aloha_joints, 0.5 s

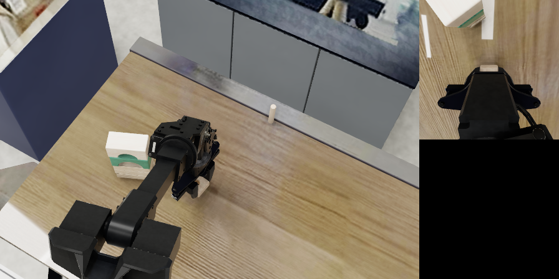R joints 13 21 15 2 52 -69, 336 75 38, 2 2 -100, 99 -17 2, 28. Camera 7 -125 841, 44 24 -87, 47 -88 0
[0.221, 0.374, 0.257, 0.028, 0.903, -1.201, 0.49]

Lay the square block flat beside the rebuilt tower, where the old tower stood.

[0.259, 0.433, 0.199, 0.029, 0.904, -1.212, 0.39]
